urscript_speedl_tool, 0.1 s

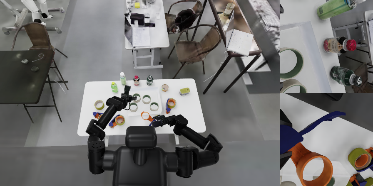R 106 1352 472, -53 82 22, -26 -41 88, 44. L -114 1345 732, 21 70 68, 96 -1 -29, 107. Camera 1474, -2 87 49, 100 2 0

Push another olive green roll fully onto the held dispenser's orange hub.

speedl(in_tool([0.000, 0.000, 0.000, 0.00, 0.00, 0.00]), a=5) # right
rq_move(255) # right
speedl(in_tool([-0.043, -0.130, -0.049, 0.02, -0.13, -0.03]), a=5) # left
rq_move(1) # left
